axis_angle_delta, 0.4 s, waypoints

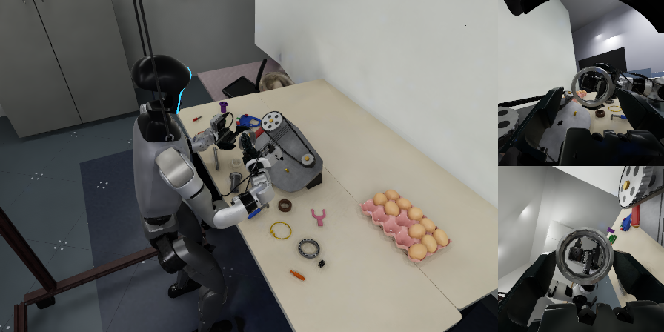R 265 21 160, 14 97 22, 39 16 -91, 72. L 255 55 155, 39 -81 44, -85 -50 -16, 80. Camera -68 -805 863, 28 68 -67, 93 -38 0

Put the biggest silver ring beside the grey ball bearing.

right position: -1.5 -10.4 -3.9; rotation: -0.90 -0.43 -0.09 25.4; gripper: 3.2
left position: 1.0 7.7 -2.3; rotation: 0.40 0.76 0.52 19.4; gripper: 6.6
